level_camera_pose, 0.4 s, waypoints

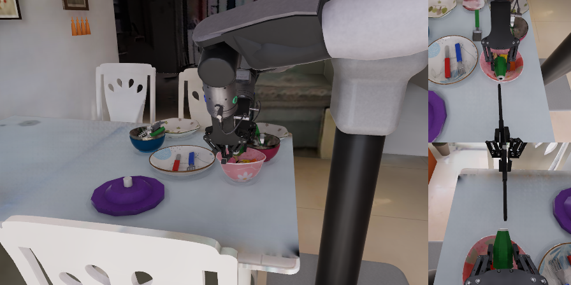R 62 321 819, -14 71 -69, -98 0 20, 33. L 29 278 670, 10 86 50, 98 -1 -19, 8. Camera 431, 0 36 93, 100 0 0
R516580455486571431402500520033 L507570417510586550598499481008

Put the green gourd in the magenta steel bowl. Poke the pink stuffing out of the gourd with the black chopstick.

R518575458487574434402500519000 L494590412487575565598501519000
